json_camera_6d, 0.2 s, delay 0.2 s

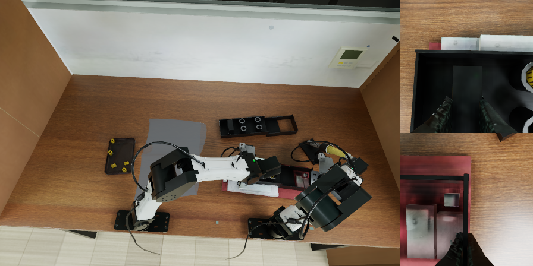R 468 196 919, 2 19 98, 99 11 -4, 3. L 161 139 894, 2 1 100, 99 11 -2, 23. Camera 925, 2 -52 -85
{"right": {"position": [0.468, 0.196, 0.919], "rotation": [0.119, -0.975, 0.188, 0.993, 0.113, -0.040], "gripper": 0.003}, "left": {"position": [0.161, 0.139, 0.894], "rotation": [0.114, -0.993, 0.011, 0.993, 0.113, -0.024], "gripper": 0.023}}

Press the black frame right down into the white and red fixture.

{"right": {"position": [0.471, 0.202, 0.929], "rotation": [0.126, -0.972, 0.197, 0.992, 0.119, -0.047], "gripper": 0.000}, "left": {"position": [0.163, 0.146, 0.907], "rotation": [0.118, -0.993, -0.022, 0.993, 0.119, -0.027], "gripper": 0.000}}
